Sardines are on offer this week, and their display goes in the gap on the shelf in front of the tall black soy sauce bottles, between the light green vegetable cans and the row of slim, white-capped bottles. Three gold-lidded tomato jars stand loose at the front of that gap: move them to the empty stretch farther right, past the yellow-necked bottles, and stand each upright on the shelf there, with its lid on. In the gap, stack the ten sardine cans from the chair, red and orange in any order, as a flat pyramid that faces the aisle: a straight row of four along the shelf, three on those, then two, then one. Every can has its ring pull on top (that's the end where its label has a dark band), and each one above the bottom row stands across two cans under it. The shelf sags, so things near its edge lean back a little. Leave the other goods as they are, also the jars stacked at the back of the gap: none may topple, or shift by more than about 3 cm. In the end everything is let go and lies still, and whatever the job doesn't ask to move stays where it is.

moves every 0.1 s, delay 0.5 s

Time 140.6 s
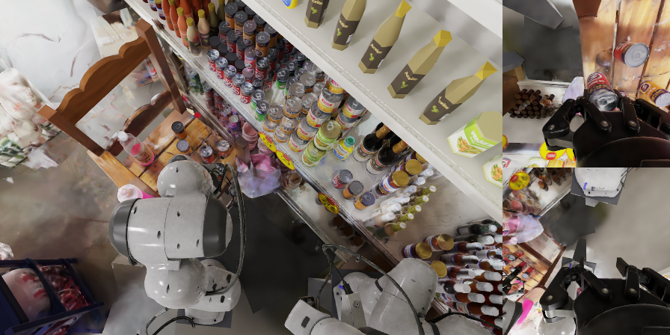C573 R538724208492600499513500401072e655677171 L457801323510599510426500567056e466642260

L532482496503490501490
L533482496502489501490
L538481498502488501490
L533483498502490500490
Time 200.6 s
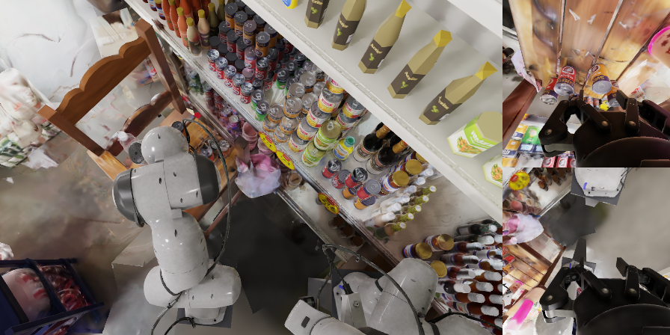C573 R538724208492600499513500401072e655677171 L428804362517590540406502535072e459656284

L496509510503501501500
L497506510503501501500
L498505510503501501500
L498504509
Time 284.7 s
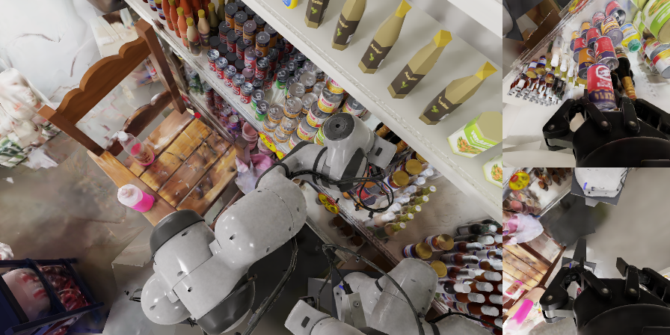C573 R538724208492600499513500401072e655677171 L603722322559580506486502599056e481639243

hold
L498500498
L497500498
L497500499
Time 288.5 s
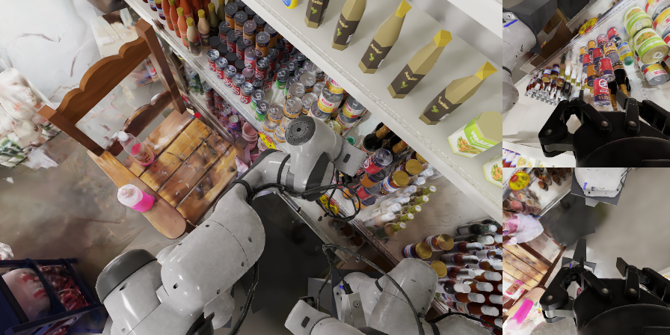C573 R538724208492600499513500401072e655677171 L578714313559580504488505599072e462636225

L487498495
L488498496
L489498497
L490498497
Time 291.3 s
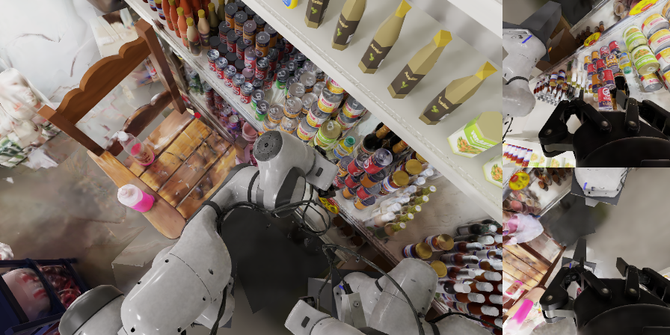C573 R538724208492600499513500401072e655677171 L563712305560580504487505599072e450639212

hold
hold
hold
hold
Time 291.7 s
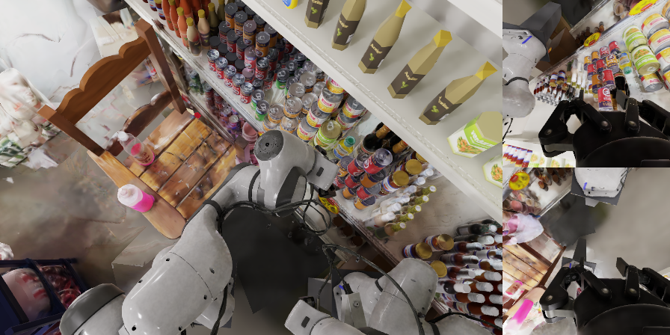C573 R538724208492600499513500401072e655677171 L564713305560580504488504599072e451639212

done
